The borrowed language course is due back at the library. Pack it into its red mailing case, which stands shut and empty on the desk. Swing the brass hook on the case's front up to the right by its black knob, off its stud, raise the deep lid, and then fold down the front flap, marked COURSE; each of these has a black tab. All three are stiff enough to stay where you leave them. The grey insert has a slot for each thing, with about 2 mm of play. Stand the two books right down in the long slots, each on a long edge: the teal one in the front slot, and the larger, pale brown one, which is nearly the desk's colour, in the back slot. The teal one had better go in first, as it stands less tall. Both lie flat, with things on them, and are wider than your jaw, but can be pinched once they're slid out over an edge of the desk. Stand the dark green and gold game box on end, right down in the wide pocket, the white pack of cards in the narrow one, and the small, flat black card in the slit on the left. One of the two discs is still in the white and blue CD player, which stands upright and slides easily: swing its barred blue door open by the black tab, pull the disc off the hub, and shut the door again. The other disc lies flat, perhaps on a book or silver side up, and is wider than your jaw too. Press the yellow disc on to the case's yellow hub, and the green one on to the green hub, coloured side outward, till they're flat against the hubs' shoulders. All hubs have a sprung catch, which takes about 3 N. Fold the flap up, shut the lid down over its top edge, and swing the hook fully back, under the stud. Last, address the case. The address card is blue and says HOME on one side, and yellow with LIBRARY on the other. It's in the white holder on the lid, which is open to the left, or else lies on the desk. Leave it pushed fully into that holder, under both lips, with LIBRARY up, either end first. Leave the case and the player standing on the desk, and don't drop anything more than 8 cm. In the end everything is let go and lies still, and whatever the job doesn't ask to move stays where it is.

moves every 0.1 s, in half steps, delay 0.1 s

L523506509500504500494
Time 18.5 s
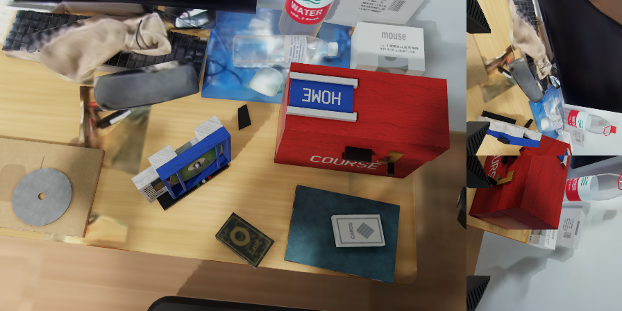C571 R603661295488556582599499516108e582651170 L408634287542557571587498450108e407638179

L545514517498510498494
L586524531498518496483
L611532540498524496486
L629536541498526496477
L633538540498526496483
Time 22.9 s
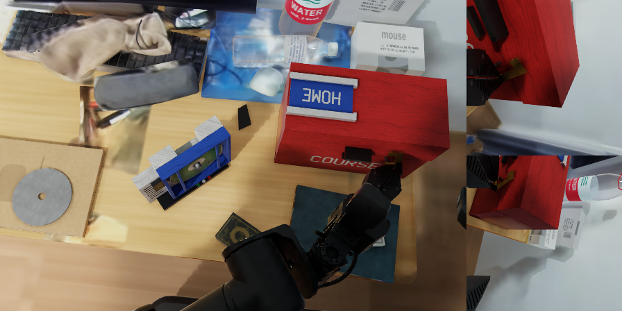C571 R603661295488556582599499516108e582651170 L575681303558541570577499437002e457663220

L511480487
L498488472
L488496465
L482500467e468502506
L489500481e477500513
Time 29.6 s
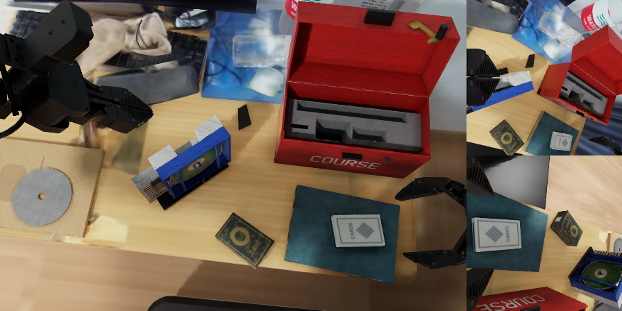C571 R572688279429571499498500600092e626629192 L467643313553583518533500406002e381596241

R492562504498500500488
R492560508500500500491
R492548506500500500494
R494536504
R496516504502498500460
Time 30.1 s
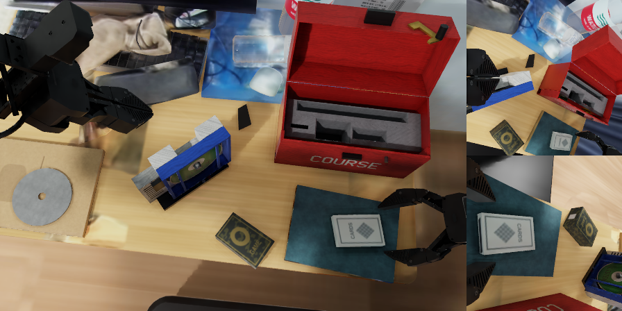C571 R570701279430571498498501600080e623634195 L467643313553583518533500406002e381596241

R498504502502500500460
R500500502500500500460
R500500502500500500460
R500500502500500500460
R500500502500500500460
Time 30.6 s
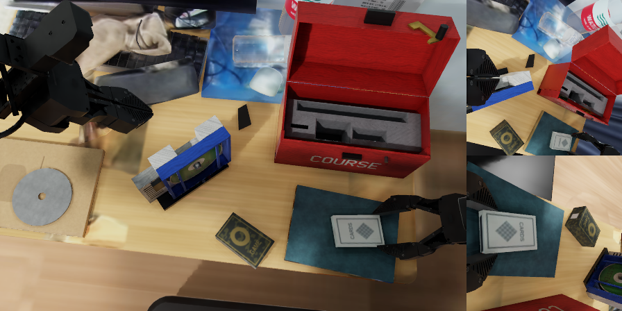C571 R570702280429571498498500600059e623634195 L467643313553583518533500406002e381596241

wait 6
R500474500
R500450500
R500432508508494494490
R499430512511488489490
R496432528523474479490
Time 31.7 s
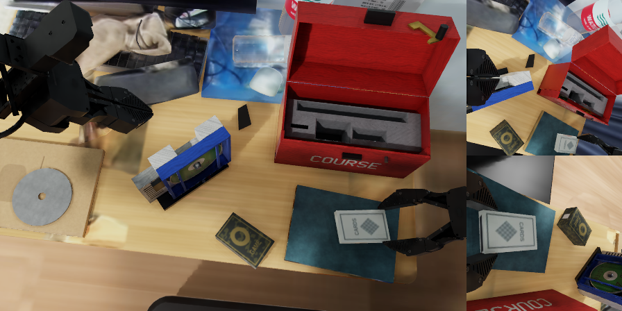C571 R570690281432573498494497600059e626630197 L467643313553583518533500406002e381596241

R495436544534464468490
R491428553542460463490
R489424551544458461490
R489422549544458461490
R489422549544460461490e521456551
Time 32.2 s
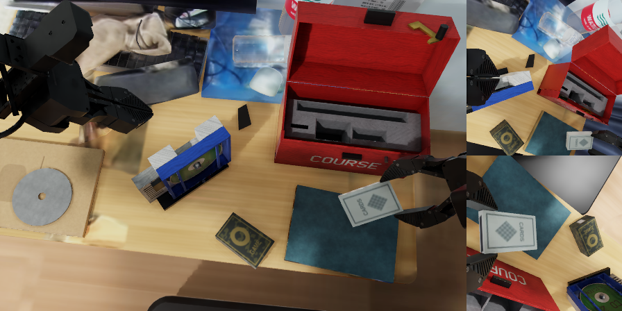C571 R569673293460591509455472585059e631623207 L467643313553583518533500406002e381596241

R491422549546460461490e519454547
R493422547546460461490
R493424547546462463490
R491426547546462463490
R493438549546464459490
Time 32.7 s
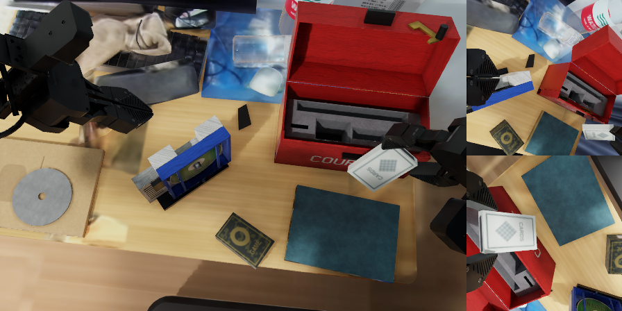C571 R568655305486591538419467548059e633616218 L467643313553583518533500406002e381596241

R491448553546464457490e498480538
R489470557539468456490e491490545
R494488562537472454490
R489508551528478462490
R488522539520484469490
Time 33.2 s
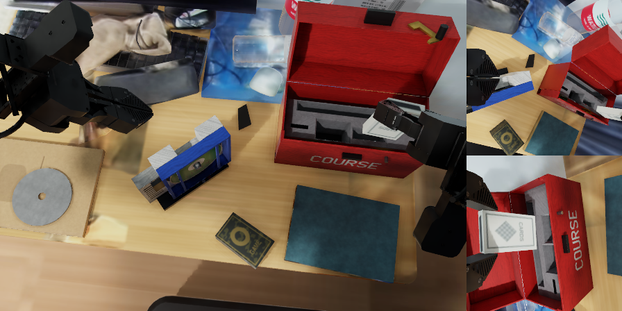C571 R567649320506574567402493516059e631616226 L467643313553583518533500406002e381596241

R491534521509490483490
R492542502
R500526498
R498512496
hold
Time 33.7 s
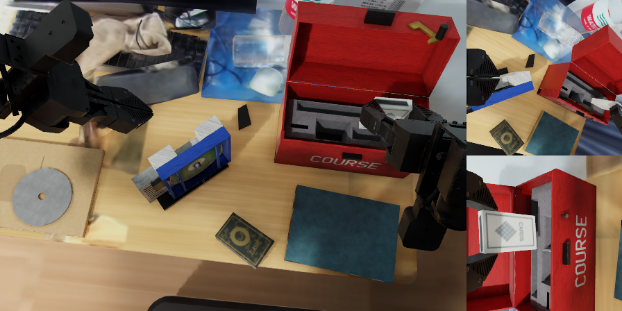C571 R566656323508571570401500512059e628619228 L467643313553583518533500406002e381596241

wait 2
R500508498
R500516498
R500520494
R500520494498500498490
R500520494
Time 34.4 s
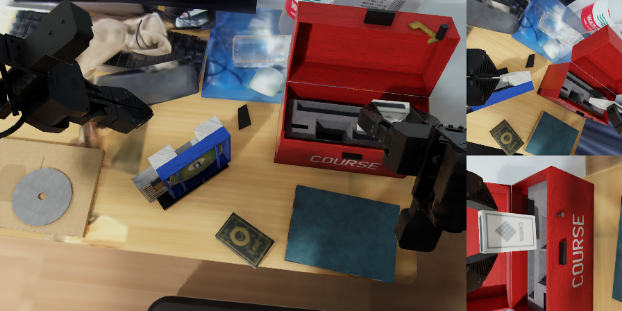C571 R566659323508571570401500512059e628620227 L467643313553583518533500406002e381596241

R500520496
R500520496
R502520496
R502516498
R502514498500502498490
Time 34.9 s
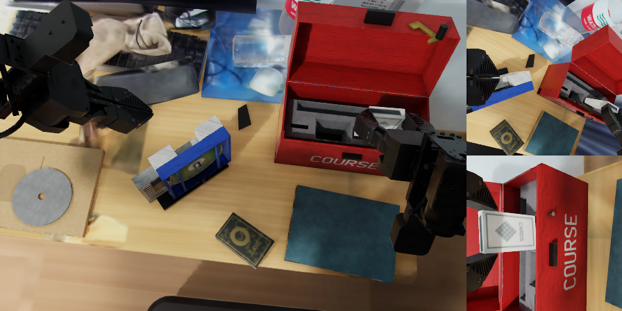C571 R566663322509571570401501511059e628622226 L467643313553583518533500406002e381596241

R502516500
R498520498
R500520498
R500520498
R500518498
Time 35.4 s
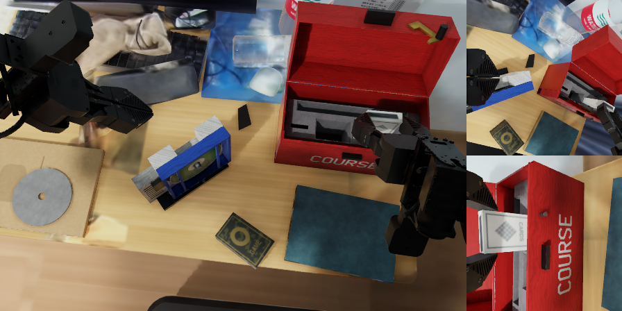C571 R566667322510571570401502512059e627623225 L467643313553583518533500406002e381596241

R500518498
R500520500
R500520498
R500520498
R500522498
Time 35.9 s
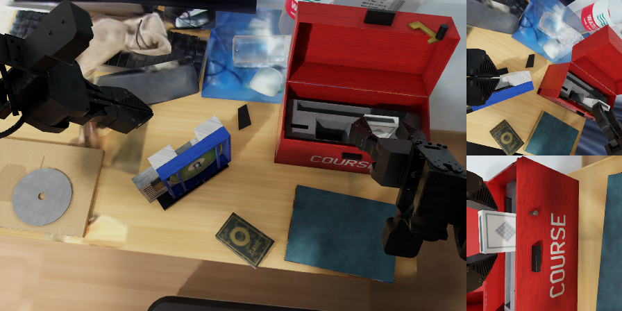C571 R566672322510571570401502512059e627624224 L467643313553583518533500406002e381596241

R500522498
R500522498
R500520500
R500520500
R500520500
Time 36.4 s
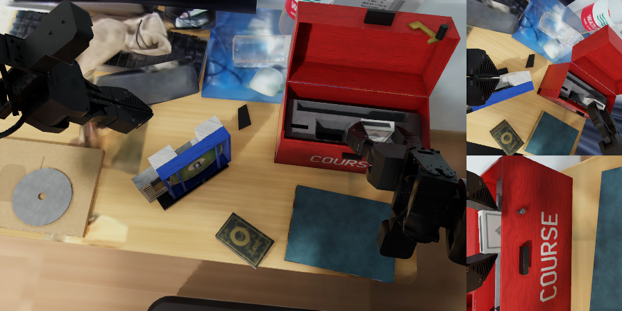C571 R567677322510571570401502512059e626626223 L467643313553583518533500406002e381596241

R498520500
R500518500
R500510500
hold
hold
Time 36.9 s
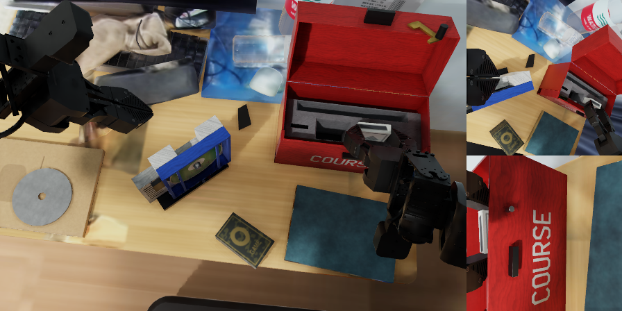C571 R566680322510571570401502512059e626627223 L467643313553583518533500406002e381596241

hold
R500502500500500500514
R500502500500500500506
hold
hold
hold
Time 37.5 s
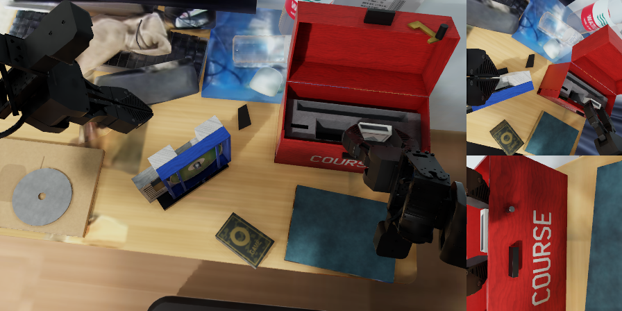C571 R566680323510571570401502512065e626626222 L467643313553583518533500406002e381596241

hold
R500480492
R497458484
R495446478498502506500
R490446475499506510500
R482468465493516524505
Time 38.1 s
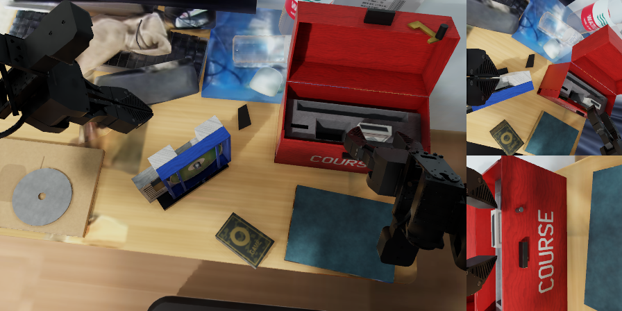C571 R565671318509572569401498515065e627625221 L467643313553583518533500406002e381596241

R467494452484524541505
R465510448481528547509
R463516448479530549506
R461522448477532551509
R459524450477532551507
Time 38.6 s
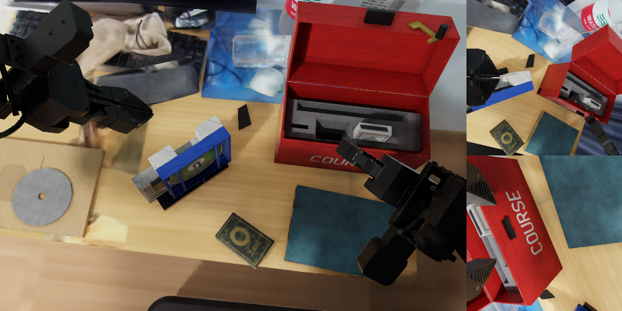C571 R555673306490583555418462543075e627628212 L467643313553583518533500406002e381596241

R457526450477532549510
R455528451477534549507
R453528451475536550509e464544440
R453528451473536548507e456546436
R451526451475538548509
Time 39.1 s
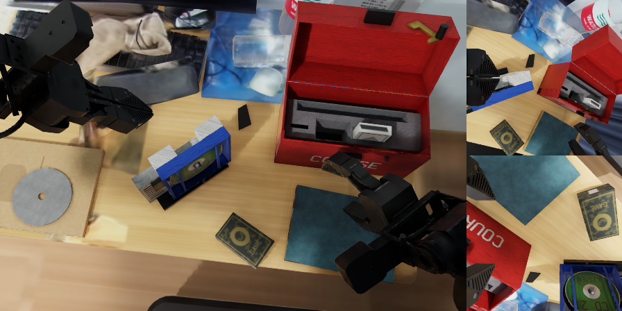C571 R543679294467584544460446574087e621636198 L467643313553583518533500406002e381596241

R449524451475538546507
R447524449473540544506
R447522451473542544500
R443520447471542544500
R445520445470542542500
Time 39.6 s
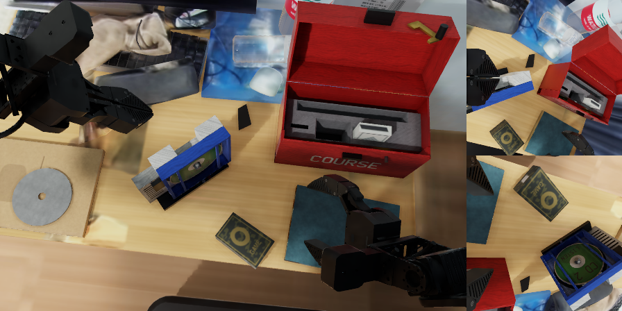C571 R531685283451577541513460591095e604645180 L467643313553583518533500406002e381596241

R443514445470542540500
R445512443468544538500
R451502451474540532500
R459498454475532525500
R470496466481522517500
